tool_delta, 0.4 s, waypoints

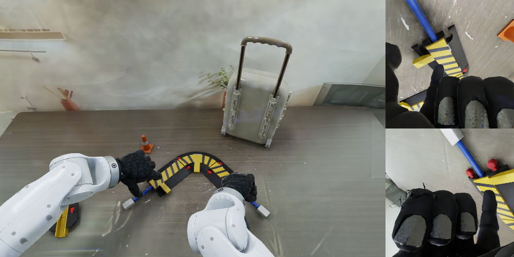R 105 633 288, -14 99 9, -57 -1 -82, 55, tips -12 -127 204, -6 -191 198, 3 -134 103, 12 -132 88, 23 -131 82. L -165 628 341, -1 99 -13, 54 12 83, 52, tips -47 130 190, -41 189 186, -32 128 99, -19 132 92, -5 139 85. Camera 700, -2 74 67, 100 2 0

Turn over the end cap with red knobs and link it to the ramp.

R500500500500500500502t500500500i500500500 L560421506504513536499
